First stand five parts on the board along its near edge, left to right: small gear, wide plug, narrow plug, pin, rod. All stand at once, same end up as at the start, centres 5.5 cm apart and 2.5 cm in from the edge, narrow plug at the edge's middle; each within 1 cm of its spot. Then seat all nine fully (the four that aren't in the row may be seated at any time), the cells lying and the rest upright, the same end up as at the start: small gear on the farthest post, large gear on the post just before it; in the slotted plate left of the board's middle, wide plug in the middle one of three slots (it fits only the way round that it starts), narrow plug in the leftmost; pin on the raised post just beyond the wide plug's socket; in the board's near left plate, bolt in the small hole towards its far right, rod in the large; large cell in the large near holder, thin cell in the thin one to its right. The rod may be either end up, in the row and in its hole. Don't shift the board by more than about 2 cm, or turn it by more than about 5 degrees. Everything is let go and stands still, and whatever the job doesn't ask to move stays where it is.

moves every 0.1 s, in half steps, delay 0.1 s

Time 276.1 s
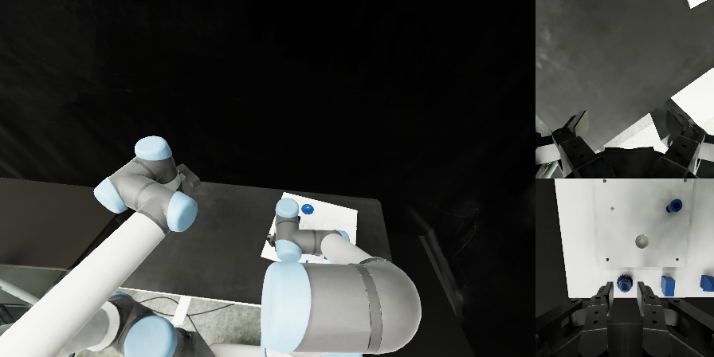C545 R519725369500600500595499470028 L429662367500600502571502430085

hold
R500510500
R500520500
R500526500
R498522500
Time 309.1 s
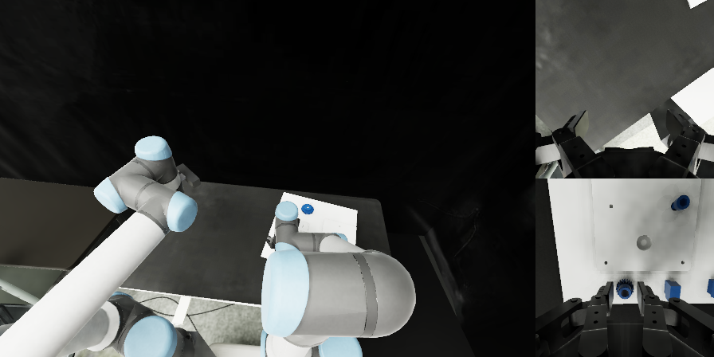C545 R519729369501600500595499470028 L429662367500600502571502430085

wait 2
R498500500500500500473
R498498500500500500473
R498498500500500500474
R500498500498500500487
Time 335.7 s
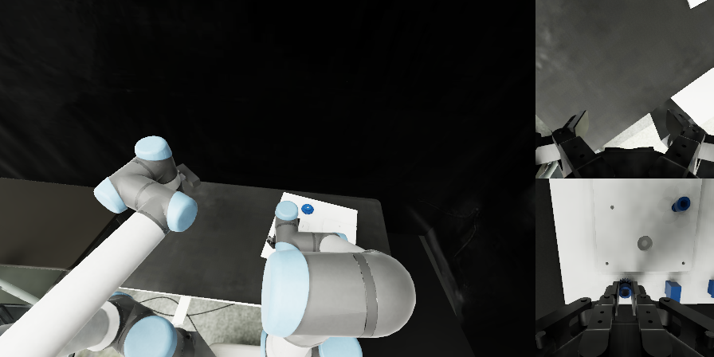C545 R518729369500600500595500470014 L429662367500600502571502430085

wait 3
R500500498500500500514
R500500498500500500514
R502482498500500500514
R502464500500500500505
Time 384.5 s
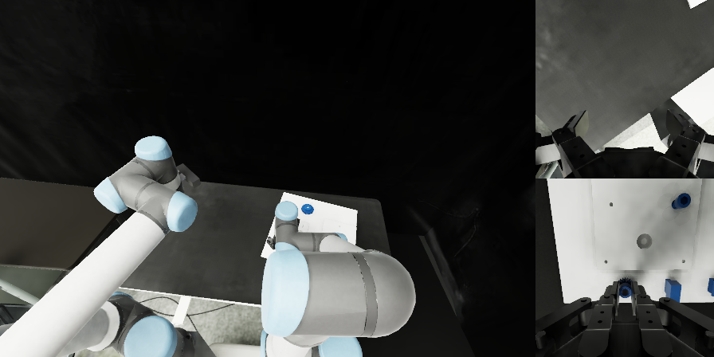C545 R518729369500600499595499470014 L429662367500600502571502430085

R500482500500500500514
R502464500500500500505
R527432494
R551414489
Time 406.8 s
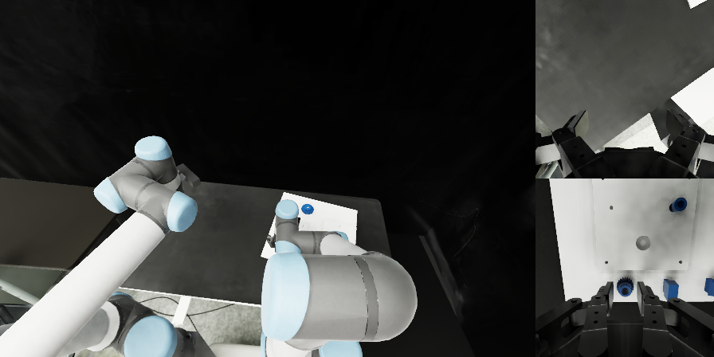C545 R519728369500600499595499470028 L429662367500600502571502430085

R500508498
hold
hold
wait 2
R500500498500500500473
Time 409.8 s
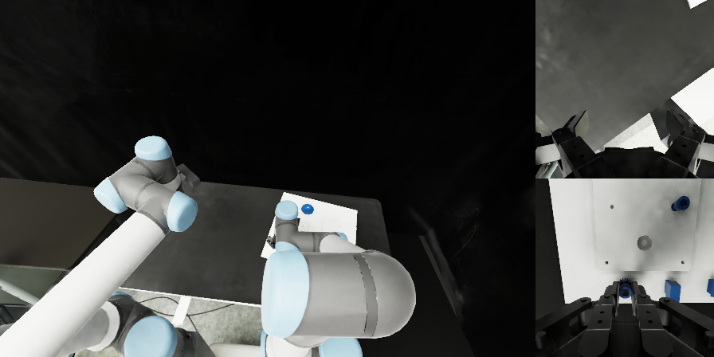C545 R518729369500600499595499470014 L429662367500600502571502430085

R500504496
R500504498
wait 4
R500502498500500500514
R500500498500500500514
R502482498500500500514
R502464498500500500505
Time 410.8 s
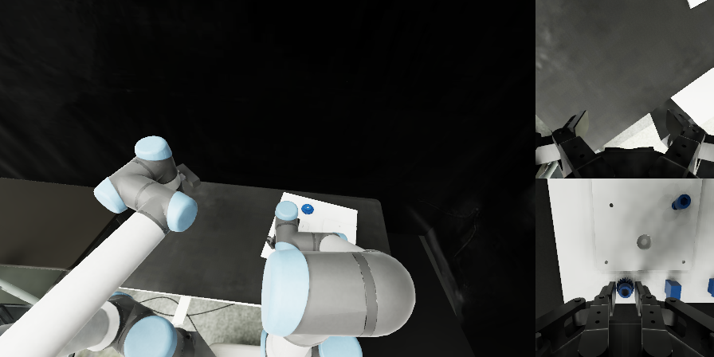C545 R518729369500600499595499470025 L429662367500600502571502430085

R527432492
R551414487
R595418474
R617438468
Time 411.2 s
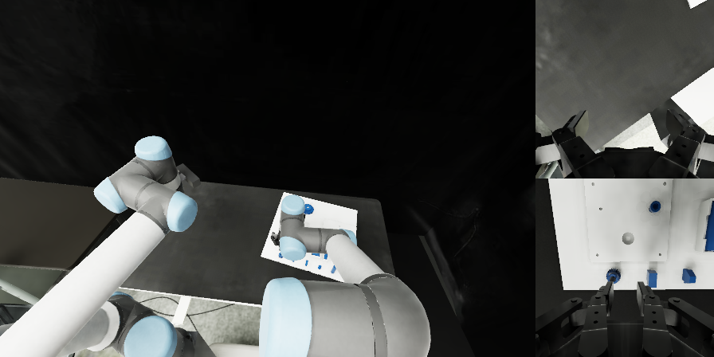C545 R524718367500600499595499470028 L429662367500600502571502430085

R636464462
R636476460
R638492456
R636500456
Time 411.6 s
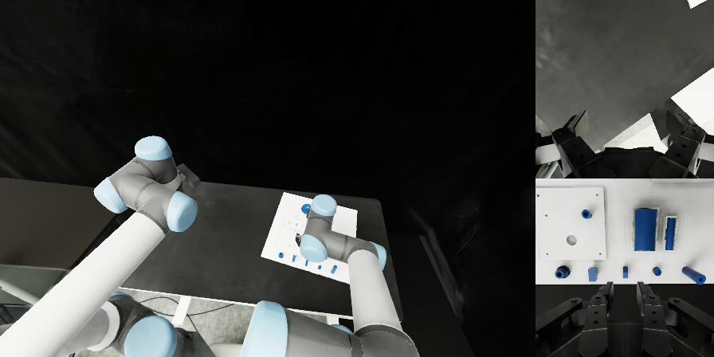C545 R548711360500600499595500470028 L429662367500600502571502430085

R620516461
R603528467
R562536479
R533536489
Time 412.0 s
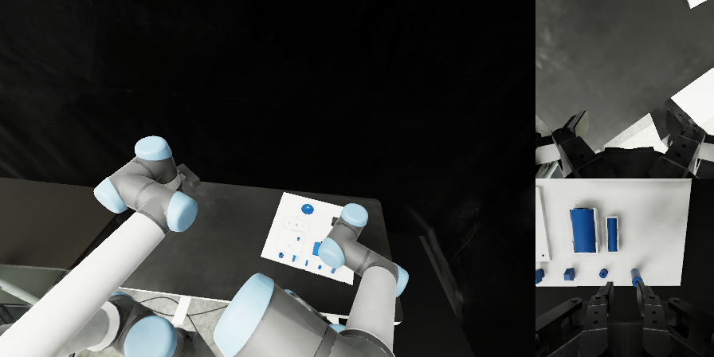C545 R569714354500600499595500470028 L429662367500600502571502430085

R507524495
R502512496
hold
hold
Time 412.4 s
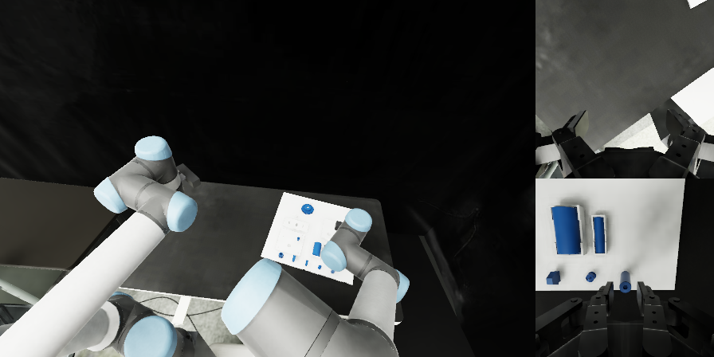C545 R571718353500600499595500470028 L429662367500600502571502430085

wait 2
R488484503
R475468508
R428462524
R390468536
R355482545
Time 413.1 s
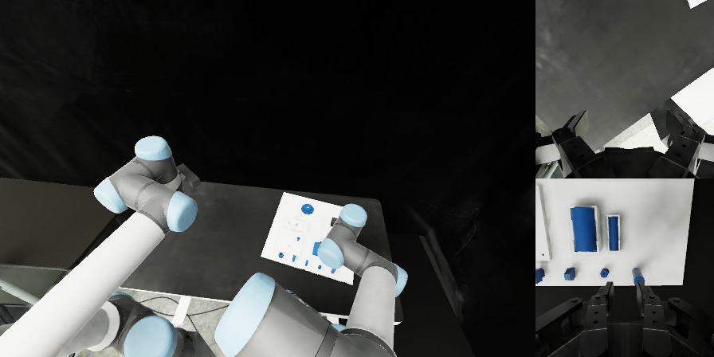C545 R563713355500600499595500470028 L429662367500600502571502430085

R351492547
R347508549
R349518551
R370540543
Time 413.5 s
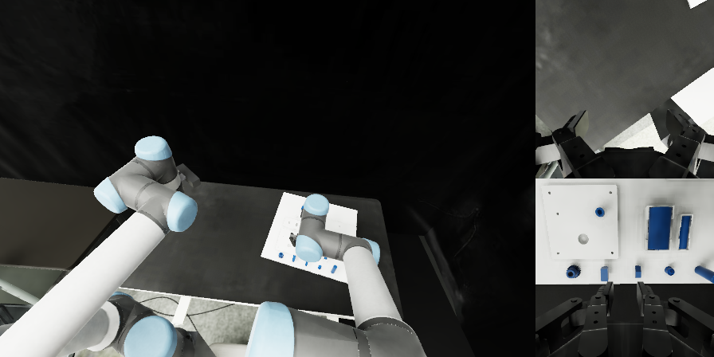C545 R536713363500600499595499470028 L429662367500600502571502430085

R390558536
R438560521
R469552513
R494526503
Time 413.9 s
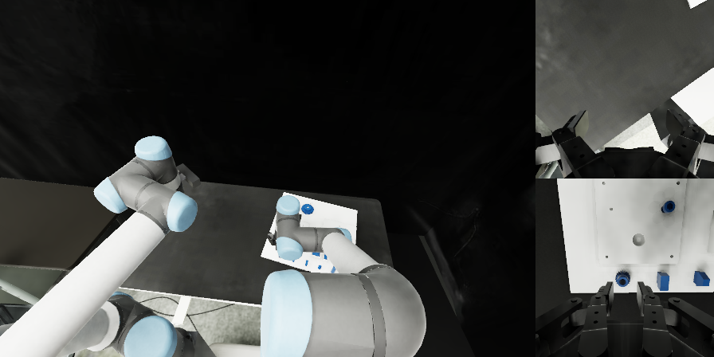C545 R519723369500600499595499470028 L429662367500600502571502430085

R496512502
hold
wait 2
R500510500
R500522500
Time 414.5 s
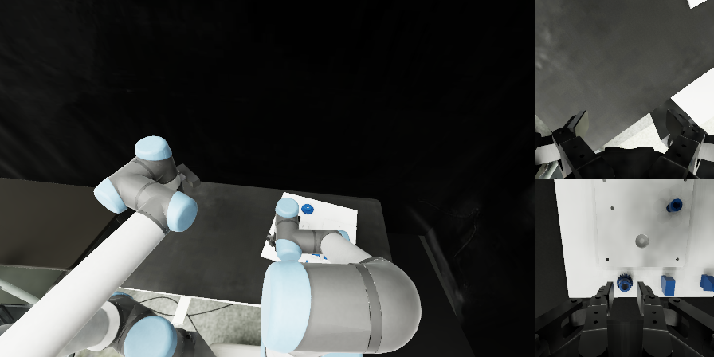C545 R519725369500600499595499470028 L429662367500600502571502430085

R500526500
R500522500
R500512500
R500506500
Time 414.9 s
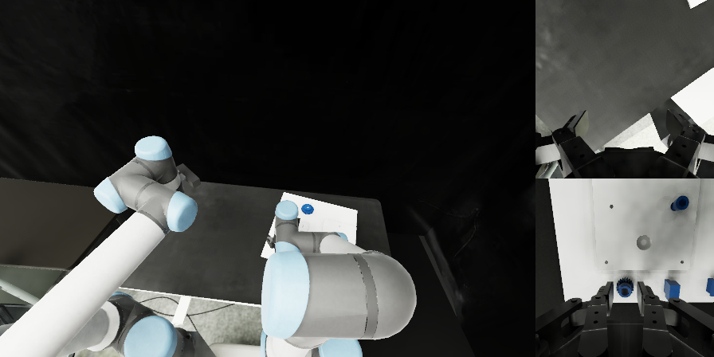C545 R519729369500600499595499470028 L429662367500600502571502430085

hold
hold
R500500500500500500473
R500498500500500500473
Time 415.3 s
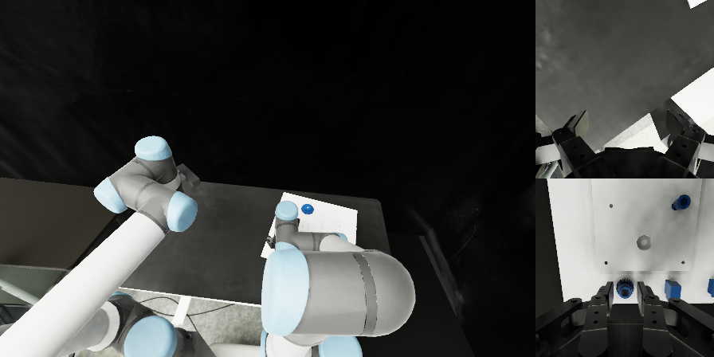C545 R519729369500600499595499470027 L429662367500600502571502430085

R500498500500500500475
R500498500500500500487
R500480500500500500487
R500462500500500500487
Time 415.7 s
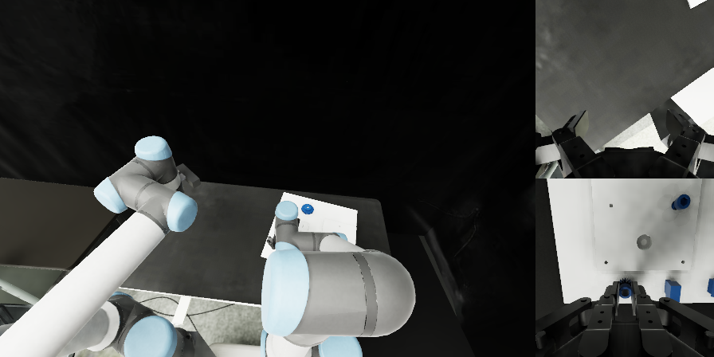C545 R519729369500600499595499470014 L429662367500600502571502430085

R500446502
R500442504
R500460504
R500480502
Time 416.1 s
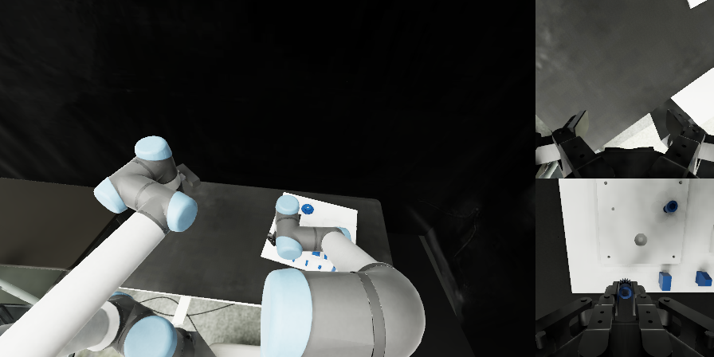C545 R519721369500600499595499470014 L429662367500600502571502430085

hold
hold
R500514500
R500530500
R500546498
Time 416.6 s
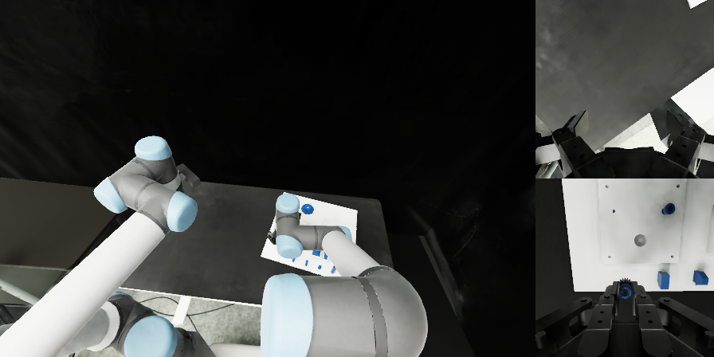C545 R519720369500600499595499470014 L429662367500600502571502430085

R500550498
R500538498
R500526498
R500510498
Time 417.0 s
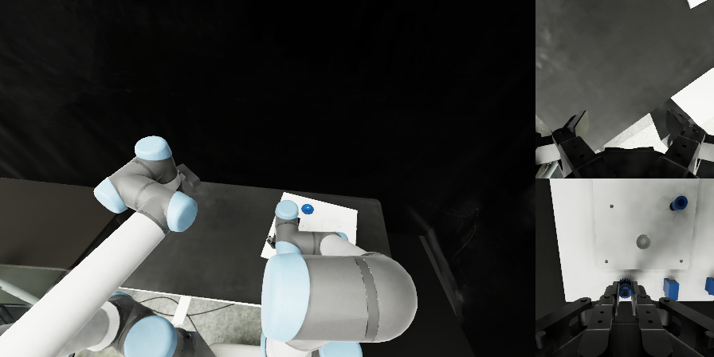C545 R519728369500600499595499470014 L429662367500600502571502430085

R500506498
hold
hold
R500502500500500500514
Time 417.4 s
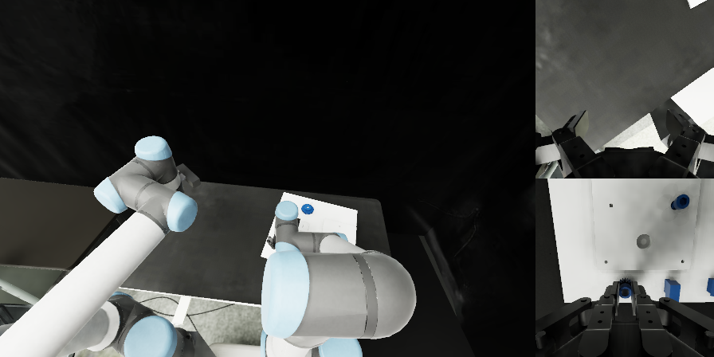C545 R519729369500600499595499470014 L429662367500600502571502430085

R500502500500500500514
R500484500500500500514
R502466498500500500505
R527434492
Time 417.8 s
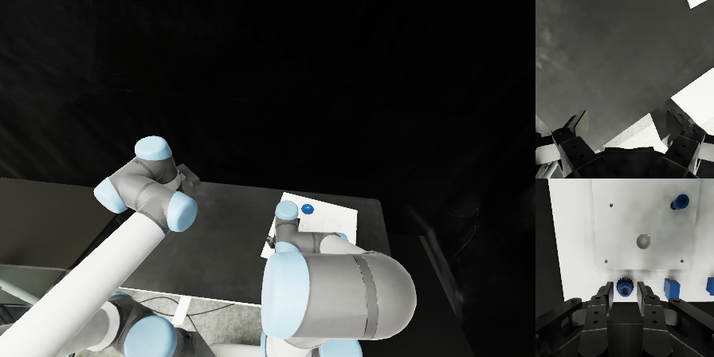C545 R519728369500600499595499470028 L429662367500600502571502430085

R552414485
R593420474
R615438468
R636466462
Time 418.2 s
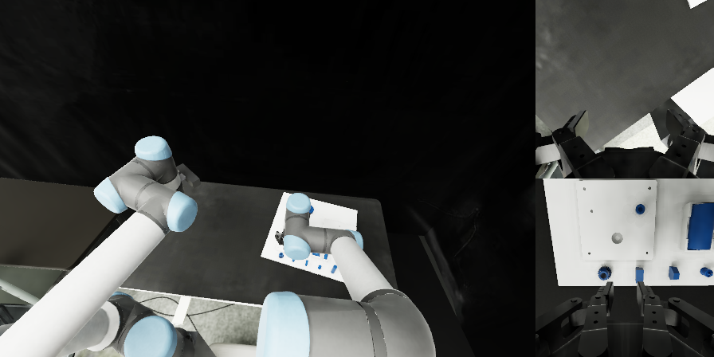C545 R529715365500600499595499470028 L429662367500600502571502430085

R638476460
R638494458
R636500458
R620516463
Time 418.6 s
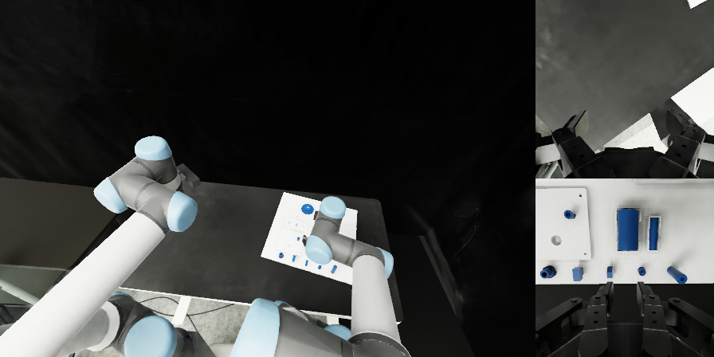C545 R554711358500600500595500470028 L429662367500600502571502430085

R603526467
R562536479
R531538489
R506524497
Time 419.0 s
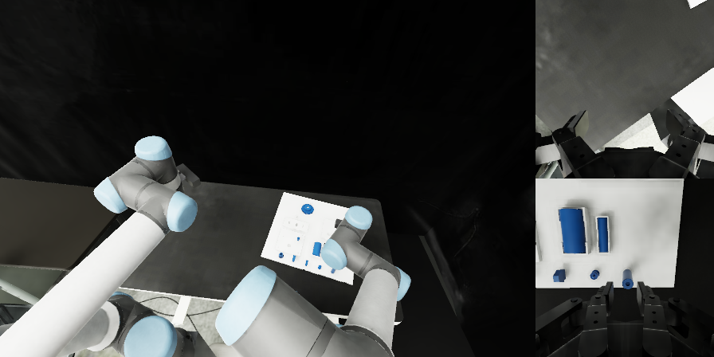C545 R570716353500600500595500470028 L429662367500600502571502430085

R502512496
R502500498
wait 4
R488484503
R475468508
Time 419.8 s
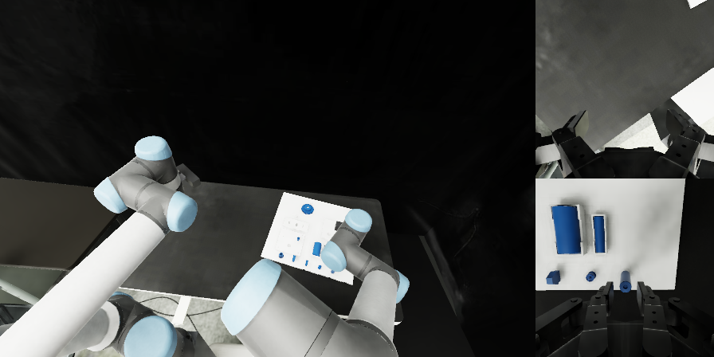C545 R571718353500600499595500470028 L429662367500600502571502430085

R428462524
R390470536
R355484545
R351494547
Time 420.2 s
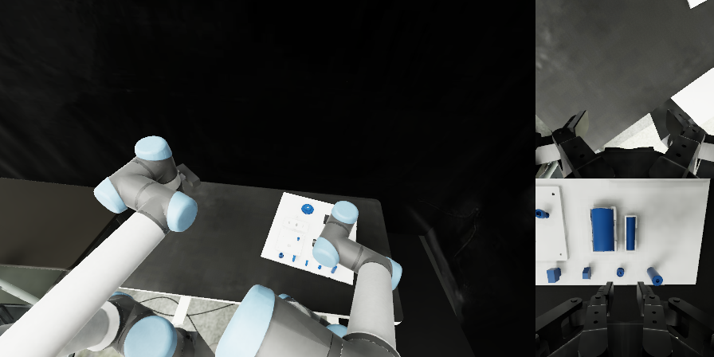C545 R557712357500600499595500470028 L429662367500600502571502430085

R347510547
R347518549
R370542541
R390558534
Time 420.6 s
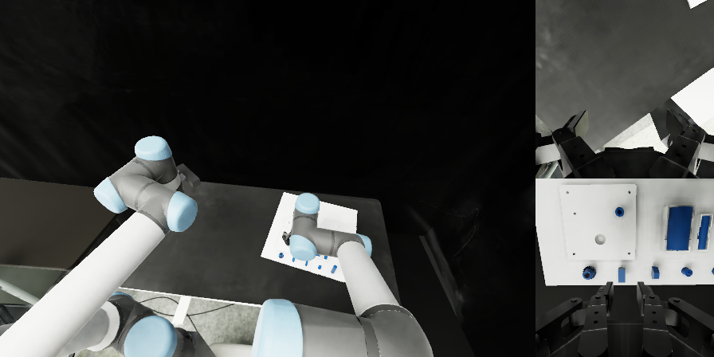C545 R530714365500600499595499470028 L429662367500600502571502430085

R438562519
R467552511
R494530503
R496514500
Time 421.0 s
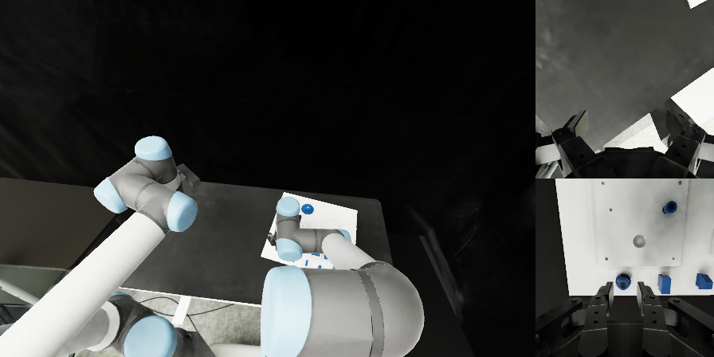C545 R519724369500600500595499470028 L429662367500600502571502430085

hold
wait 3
R498512500
R498522500
R498526500
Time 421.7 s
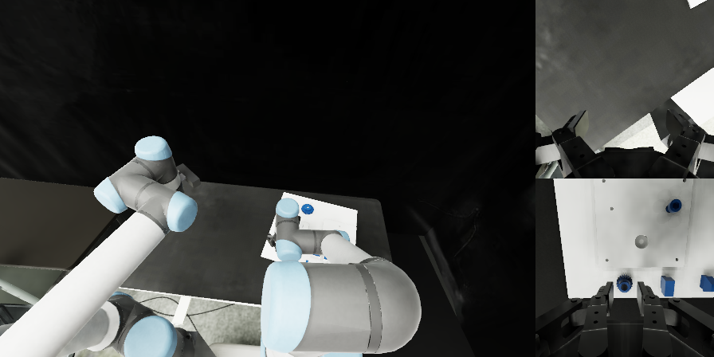C545 R519726369500600500595500470028 L429662367500600502571502430085

R498522500
R498514500
R498508498
hold
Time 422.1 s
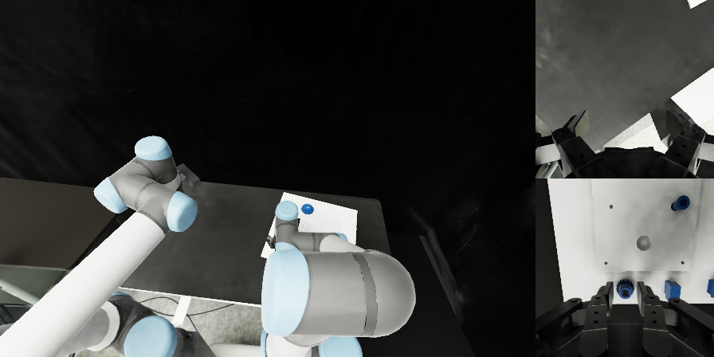C545 R519729369500600500595500470028 L429662367500600502571502430085

hold
hold
hold
R500498500500500500473
R500498500500500500473
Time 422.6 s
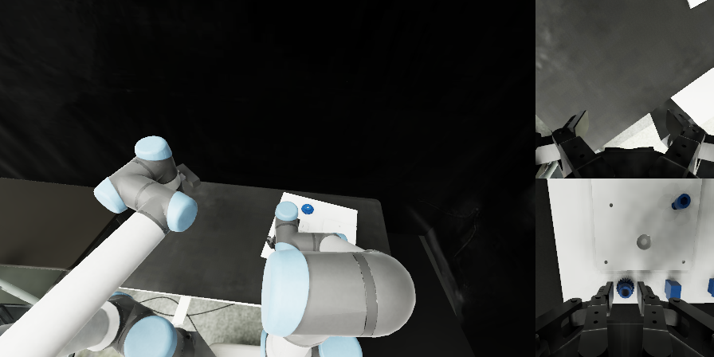C545 R519729369500600500595500470027 L429662367500600502571502430085

R500498500500500500475
R500498502500500500487
R500480502500500500487
R500462502500500500487
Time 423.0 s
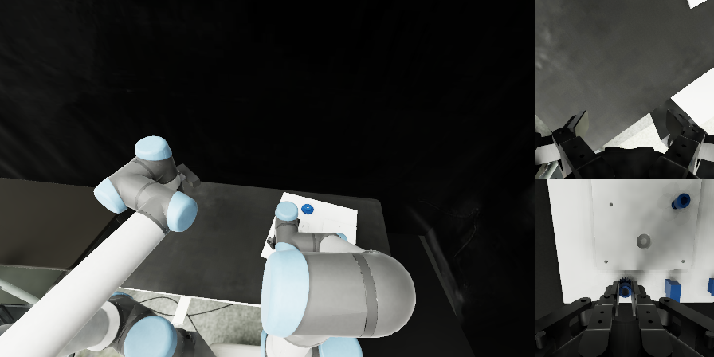C545 R518729369500600499595499470014 L429662367500600502571502430085

R502444502
R502442504
R502460504
R500482504
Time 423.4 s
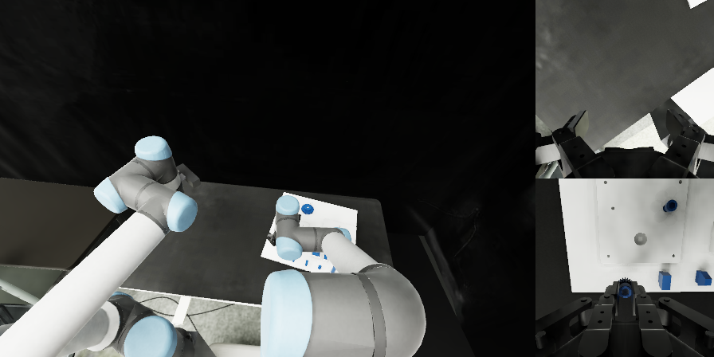C545 R519721369500600499595499470014 L429662367500600502571502430085

R500496502
R500496502
R502496502
R502498502
R502498502
R500498502
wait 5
R502514502
R502530500
R500546500
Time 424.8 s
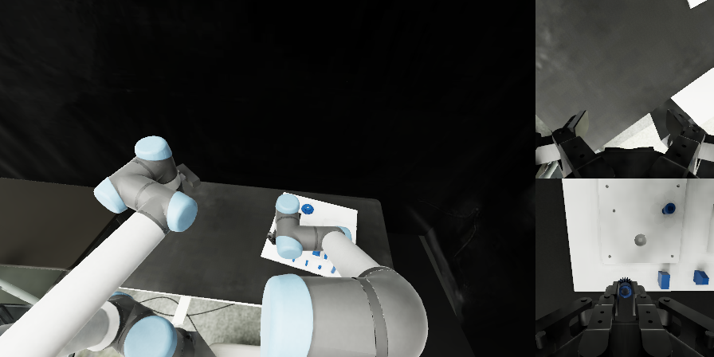C545 R518720369500600500595499470014 L429662367500600502571502430085

R500550498
R500540498
R500528496
R500512498
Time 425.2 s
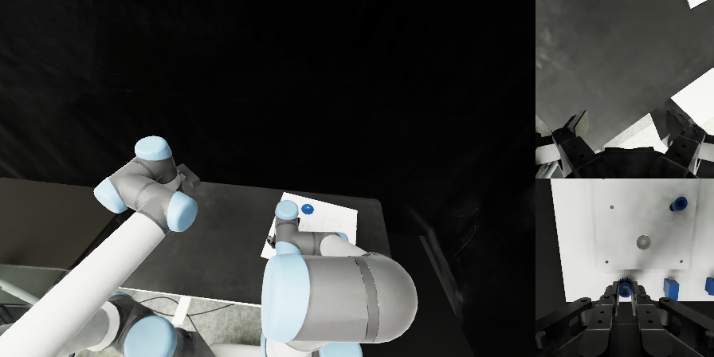C545 R519728369500600500595500470014 L429662367500600502571502430085

R500508498
hold
hold
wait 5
R500500498500500500514
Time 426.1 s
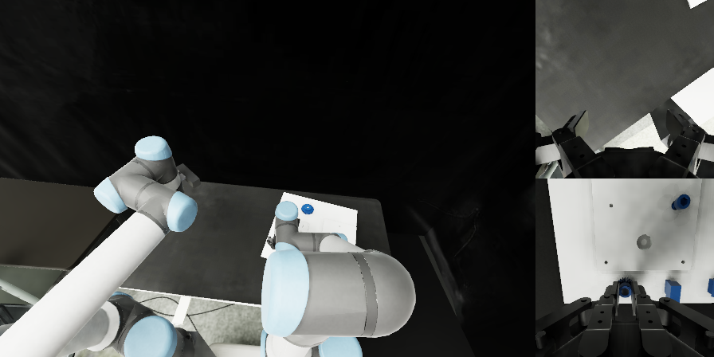C545 R519729369500600500595500470014 L429662367500600502571502430085

R500500498500500500514
R500482498500500500514
R502462500500500500505
R527430492
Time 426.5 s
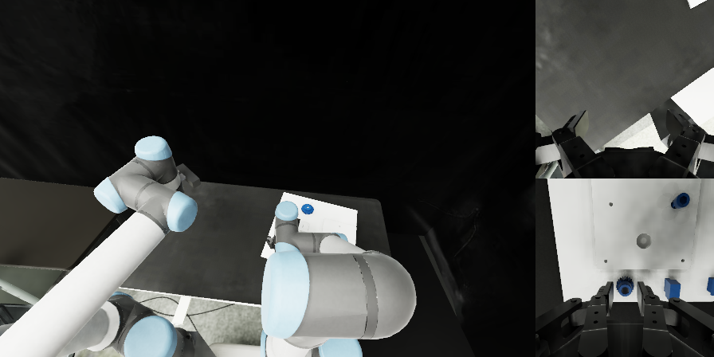C545 R519728368500600499595499470028 L429662367500600502571502430085

R553412487
R593418476
R615436470
R634464462
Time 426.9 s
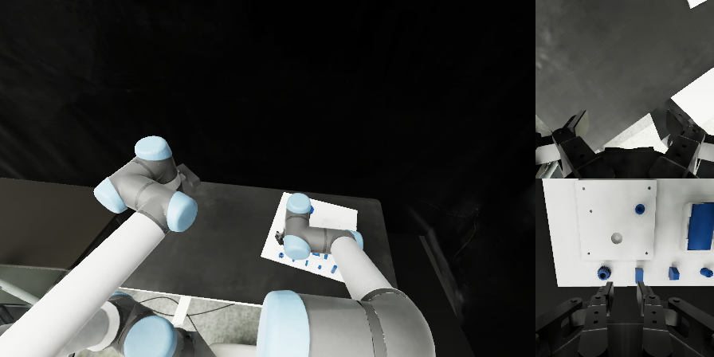C545 R529715365500600499595499470028 L429662367500600502571502430085

R636476460
R638492458
R638496458
R620514463
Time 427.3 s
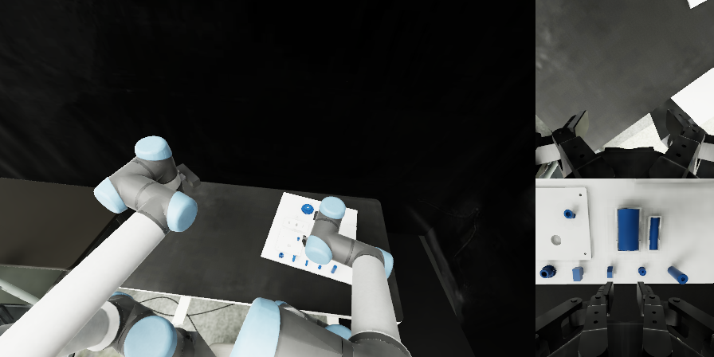C545 R554711358500600499595500470028 L429662367500600502571502430085

R601524469
R560534481
R533534489
R506524497
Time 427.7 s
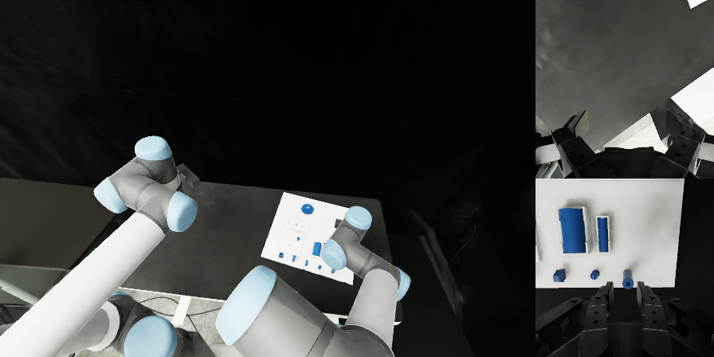C545 R570716353500600500595500470028 L429662367500600502571502430085

R504510498
hold
hold
R488484503
R475466508
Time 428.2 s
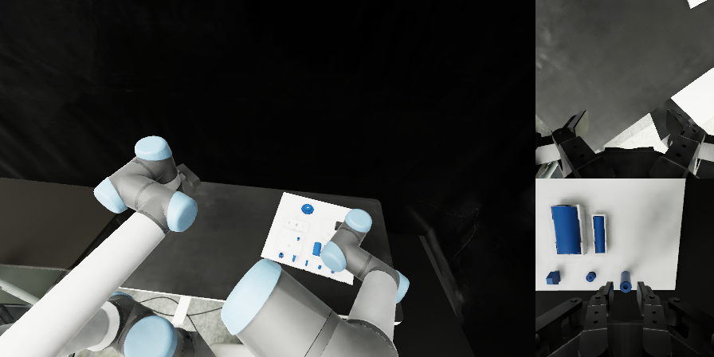C545 R571718353500600500595500470028 L429662367500600502571502430085

R428462524
R390468536
R357482545
R353490547
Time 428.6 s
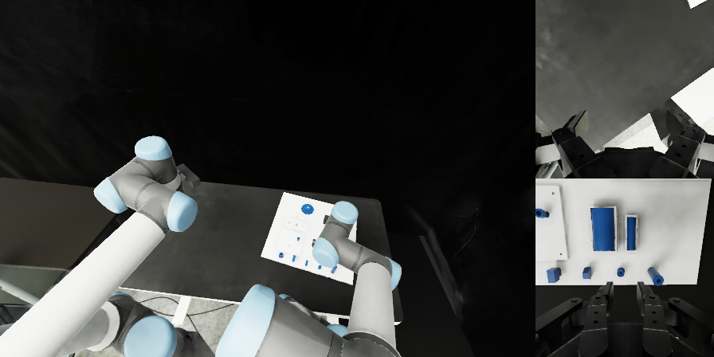C545 R557713357500600499595500470028 L429662367500600502571502430085

R349508549
R347518551
R370540543
R390556536
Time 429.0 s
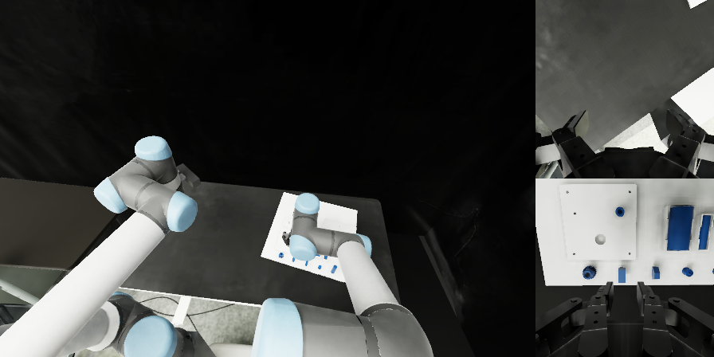C545 R530715365500600499595499470028 L429662367500600502571502430085

R438560521
R469550511
R496526504
R498512502
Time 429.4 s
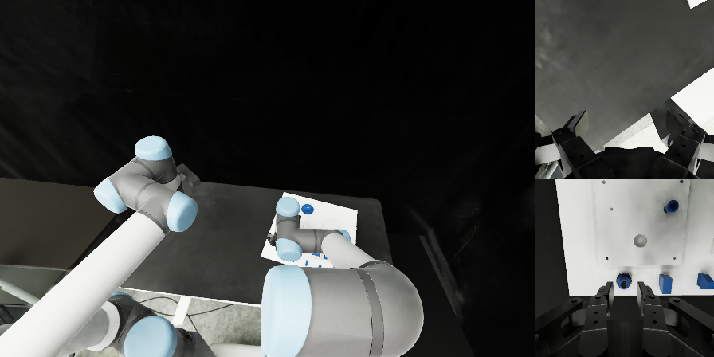C545 R519724369500600499595499470028 L429662367500600502571502430085

hold
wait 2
R498510502
R500520502
R500526500
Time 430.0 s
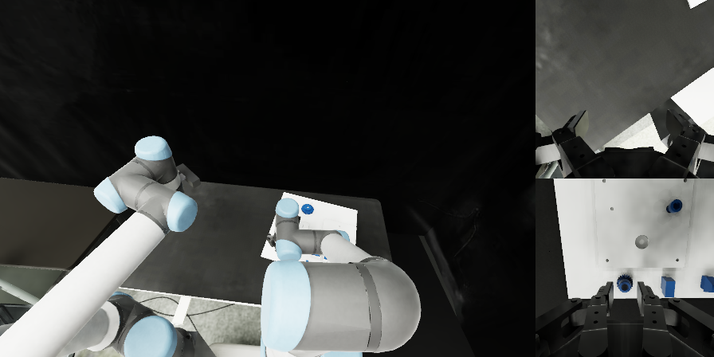C545 R519726369500600500595500470028 L429662367500600502571502430085

R500522498
R500512498
R500504500
hold
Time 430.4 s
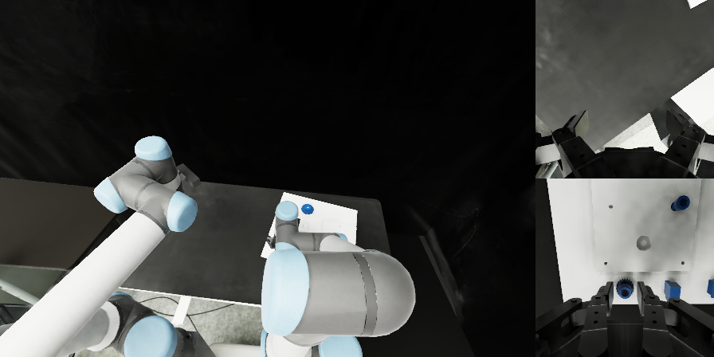C545 R519729369500600500595500470028 L429662367500600502571502430085

hold
R500500500500500500473
R500498500500500500473
R500498500500500500474
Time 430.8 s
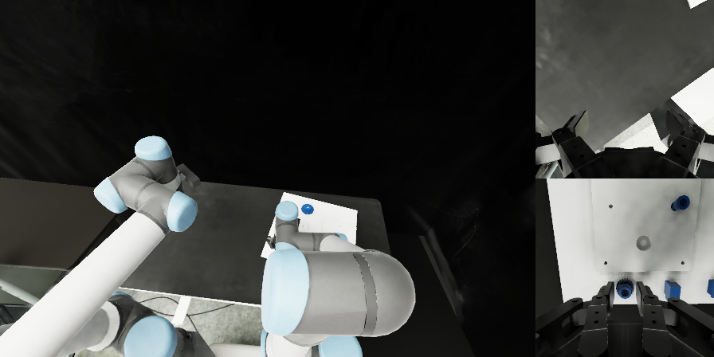C545 R519729369500600500595500470020 L429662367500600502571502430085

R500498500500500500487
R500480500500500500487
R500460502500500500487
R500444502
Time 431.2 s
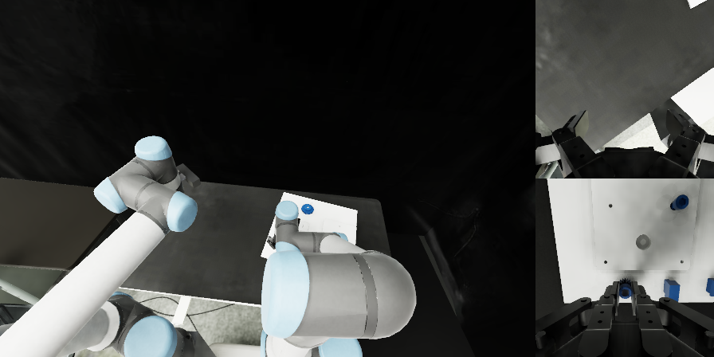C545 R519728369500600499595499470014 L429662367500600502571502430085

R500442502
R500462502
R500482504
R500496504
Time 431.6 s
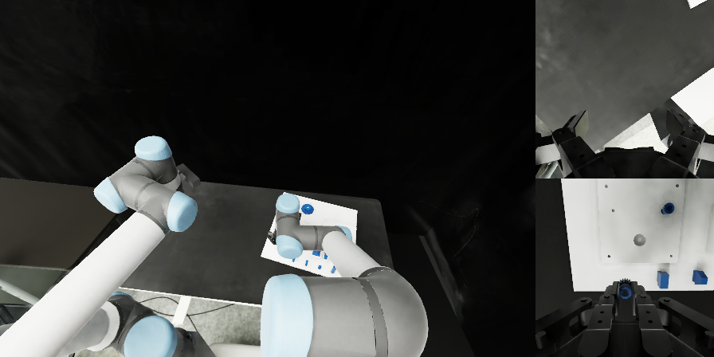C545 R519720369500600499595499470014 L429662367500600502571502430085

R500496502
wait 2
R500514500
R498530500
R498546498
R500550498
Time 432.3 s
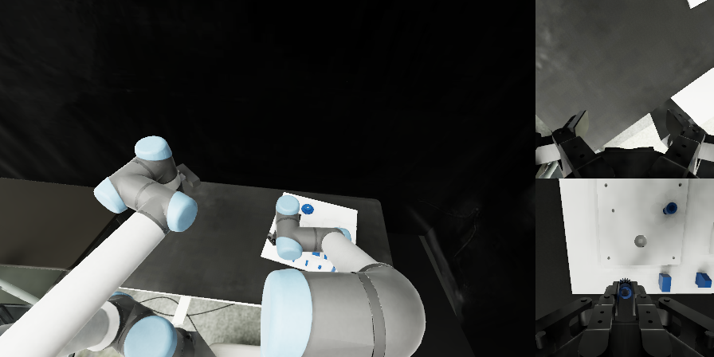C545 R519723369500600500595500470014 L429662367500600502571502430085

R500540498
R500526498
R500510498
R500506498
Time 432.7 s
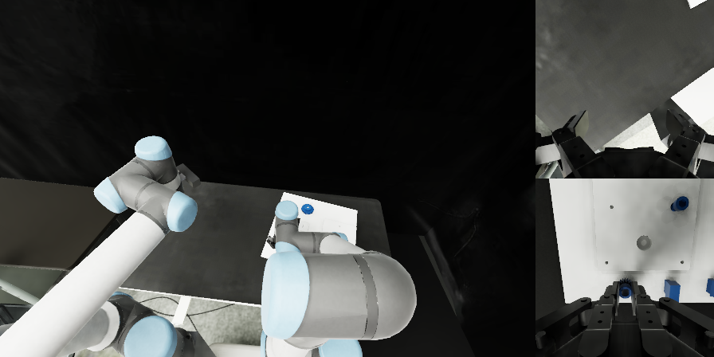C545 R519729369500600500595500470014 L429662367500600502571502430085

hold
hold
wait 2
R500502498500500500514
R500500498500500500514
